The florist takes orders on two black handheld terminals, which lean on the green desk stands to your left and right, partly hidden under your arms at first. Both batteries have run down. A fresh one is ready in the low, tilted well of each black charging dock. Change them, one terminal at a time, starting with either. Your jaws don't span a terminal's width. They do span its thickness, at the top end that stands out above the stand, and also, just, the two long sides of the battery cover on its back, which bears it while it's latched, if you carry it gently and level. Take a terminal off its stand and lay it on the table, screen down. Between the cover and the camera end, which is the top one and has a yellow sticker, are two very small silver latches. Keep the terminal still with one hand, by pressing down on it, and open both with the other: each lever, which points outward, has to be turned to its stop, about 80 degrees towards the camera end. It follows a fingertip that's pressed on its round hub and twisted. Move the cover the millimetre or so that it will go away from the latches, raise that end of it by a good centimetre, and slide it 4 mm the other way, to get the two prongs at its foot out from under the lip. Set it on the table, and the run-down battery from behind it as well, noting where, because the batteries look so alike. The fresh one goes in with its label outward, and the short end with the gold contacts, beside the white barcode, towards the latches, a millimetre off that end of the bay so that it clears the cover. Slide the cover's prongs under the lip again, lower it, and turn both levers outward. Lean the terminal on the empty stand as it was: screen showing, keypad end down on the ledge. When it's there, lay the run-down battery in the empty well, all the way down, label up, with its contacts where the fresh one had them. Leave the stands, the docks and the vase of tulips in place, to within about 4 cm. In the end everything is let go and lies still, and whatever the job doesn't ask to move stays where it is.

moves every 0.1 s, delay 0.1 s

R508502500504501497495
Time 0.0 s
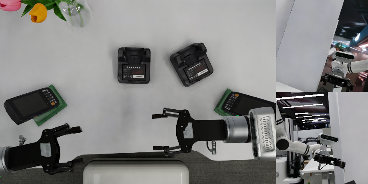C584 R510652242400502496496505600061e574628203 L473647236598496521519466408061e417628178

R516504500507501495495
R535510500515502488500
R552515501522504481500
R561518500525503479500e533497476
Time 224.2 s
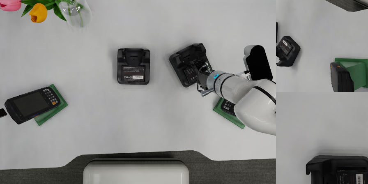C584 R544708285483593532543536417046e589605223 L416676249548580535436560452053e384592170

R500504499
R500504499
R501504500
R501504500
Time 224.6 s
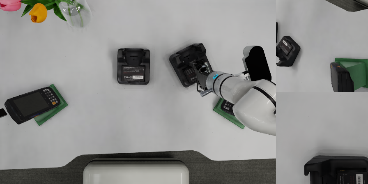C584 R544709285483593532543536417046e588605223 L416676249548580535436560452053e384592170

R500504500
R499504500
R500504500
R500502500
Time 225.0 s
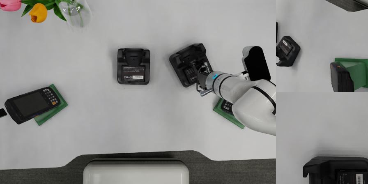C584 R544710285483593532543536417046e587606223 L416676249548580535436560452053e384592170

hold
hold
hold
R500501500500500500514
R500501500500500500509
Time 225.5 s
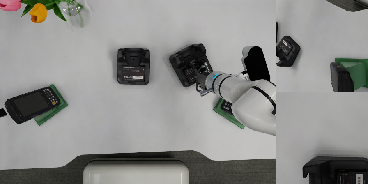C584 R544711285483593532543536417046e587606223 L416676249548580535436560452053e384592170

R500500500500500500507
hold
hold
hold
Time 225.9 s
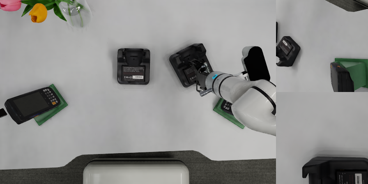C584 R544711285483593532543536417054e587606223 L416676249548580535436560452053e384592170

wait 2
R500498499
R501495498
R504489496
R506484494
R508477493
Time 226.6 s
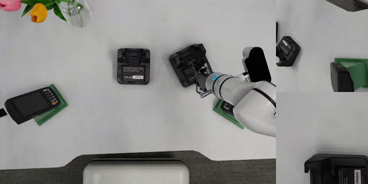C584 R543707283482593531543536417054e590604222 L416676249548580535436560452053e384592170

R510472491
R510477494
R509485496
R505493498
